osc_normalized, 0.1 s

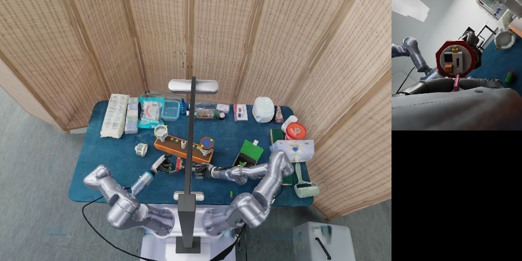R 301 6 124, 7 98 16, 61 9 -79, 5, tips -8 104 108, -23 119 131, -28 82 85, -45 82 78, -63 85 72. L 313 72 145, -6 -99 12, 99 -7 -11, 73, tips -2 79 136, 12 145 149, 16 84 79, 34 89 74, 51 88 66. Camera -188 -7 1331, 52 -1 -85, 2 -100 3

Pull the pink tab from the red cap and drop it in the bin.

[0.001, -0.003, -0.003, 0.000, 0.000, 0.000, 1.00, 0.000, 0.000, 0.000, 0.000, 0.000, 0.000, 0.000, 0.000, 0.000, 0.000, 0.000, 0.000, 0.000, 0.000, 0.000, 0.000, 0.000, 0.000, 0.000, 0.000, 0.000, 0.47, 0.000, 0.000, 0.000, 0.000, 0.000, 0.000, 0.000, 0.000, 0.000, 0.000, 0.000, 0.000, 0.000, 0.000, 0.000]
